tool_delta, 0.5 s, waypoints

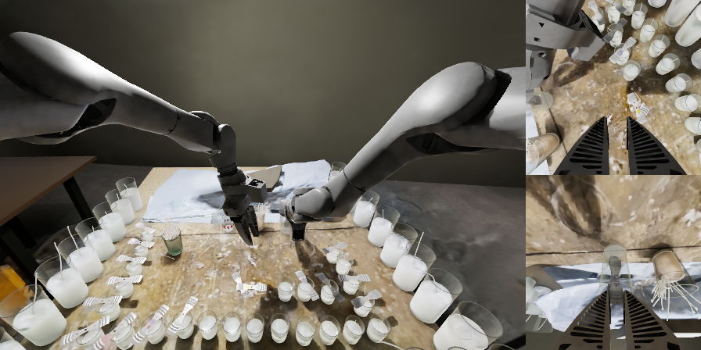R 109 552 666, -1 67 74, -100 0 -2, 22. L -29 519 495, 26 96 -11, -41 1 -91, 32. Base. Camera 678, 1 50 87, 100 -1 0

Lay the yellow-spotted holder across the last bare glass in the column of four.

R501500500500499500511 L500500500500500500501
